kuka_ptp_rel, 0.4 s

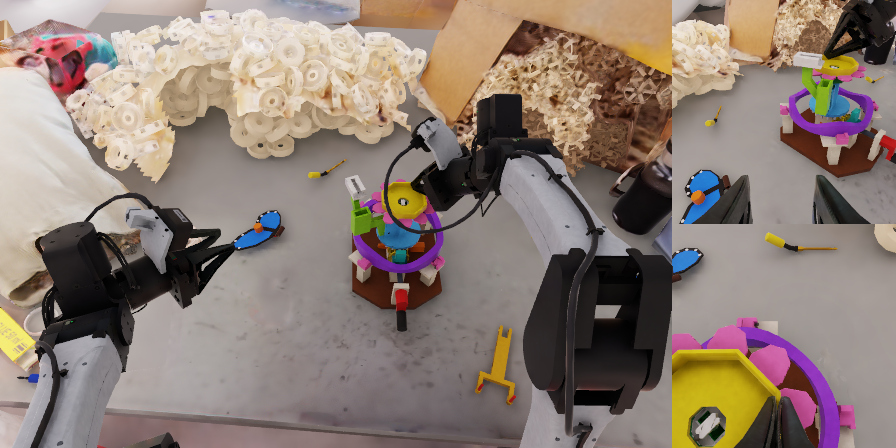R joints 7 114 99 -40 -31 -35, 491 -82 181, 43 58 -69, 79 -61 -1, 3. L joints 26 57 30 3 64 22, 295 207 224, 76 -63 -18, -64 -77 0, 33. Camera -66 -12 752, 62 8 -78, 13 -99 0

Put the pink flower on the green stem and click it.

R: PTP_REL {A1 -0.14, A2 0.06, A3 0.50, A4 -0.52, A5 -0.23, A6 0.30}
R: GRIP(16.4)
L: GRIP(34.1)
